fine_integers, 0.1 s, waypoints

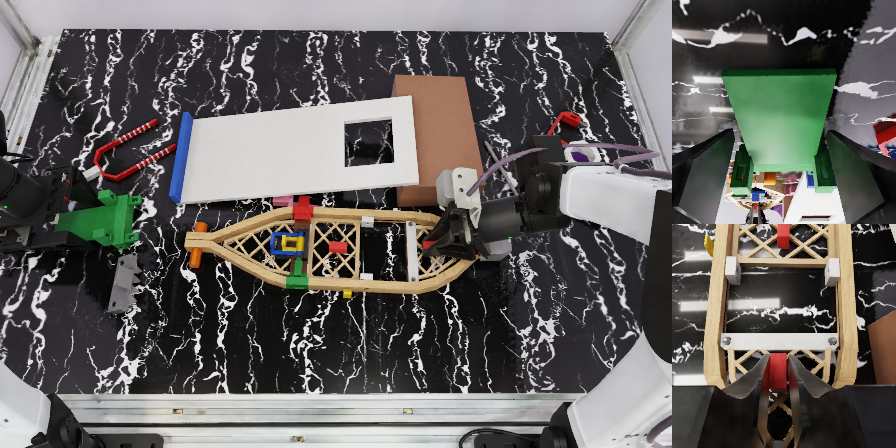R 298 -165 37, 2 88 -48, 100 -2 0, 13. L 342 371 19, 2 -17 -99, 100 8 1, 75. Camera -10 -11 724, 45 -1 -89, 0 -100 1
29849,-16496,3748,-15835,-15588,-9400,1269,34185,37085,1884,20363,22121,-1607,7459

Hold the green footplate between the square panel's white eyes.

29850,-16497,3750,-15925,-15657,-9328,0,34260,37088,1810,20247,22335,-1620,7492
